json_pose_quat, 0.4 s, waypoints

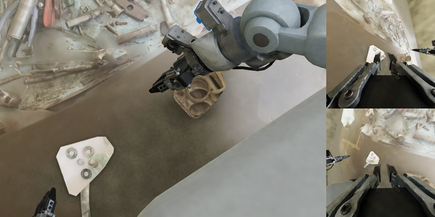R 288 -61 157, 17 66 -73, 41 -72 -56, 17. L 220 229 152, 60 -53 -60, -2 -76 65, 17. Camera 110 36 1178, 13 -8 -99, -55 -84 0
{"right": {"position": [0.288, -0.061, 0.157], "rotation": [0.333, -0.915, -0.169, -0.152], "gripper": 0.017}, "left": {"position": [0.220, 0.229, 0.152], "rotation": [0.333, 0.888, 0.103, 0.300], "gripper": 0.017}}

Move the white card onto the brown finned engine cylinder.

{"right": {"position": [0.284, 0.044, 0.058], "rotation": [0.464, -0.867, -0.178, 0.035]}, "left": {"position": [0.193, 0.234, 0.057], "rotation": [0.477, 0.833, 0.196, 0.198]}}
